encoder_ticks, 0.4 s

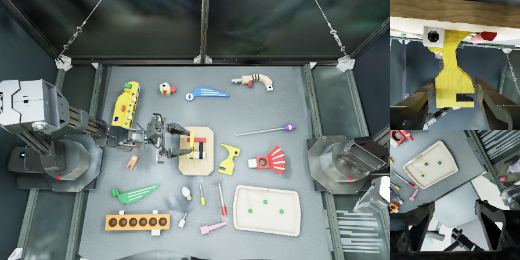R joints 52 -38 17 0 92 -1, -167 -343 317, -23 18 -95, -58 -81 -1, 60. L joints 16 16 60 -161 65 170, 58 53 89, -2 -98 -17, 100 0 -9, 49. Camera -146 29 828, 32 1 -95, 1 -100 0
2637,1618,2247,2051,3096,2036,60,2234,2225,2732,211,2788,3986,49

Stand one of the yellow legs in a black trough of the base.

2637,1618,2247,2051,3096,2036,60,2212,2234,2739,166,2798,4038,8
